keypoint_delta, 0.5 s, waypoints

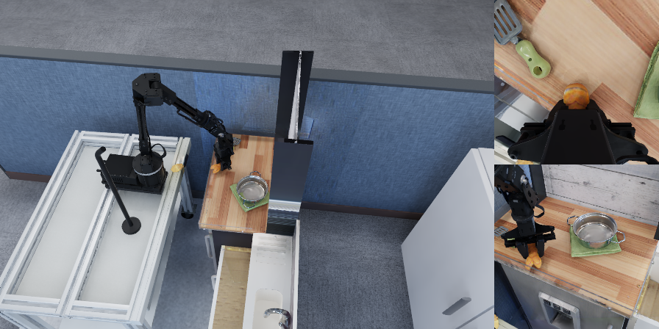R -81 1000 794, -2 100 0, 54 1 -84, 20. Camera 1028, 0 78 62, 100 0 0

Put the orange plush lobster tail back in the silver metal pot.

R503457500517501484494500518
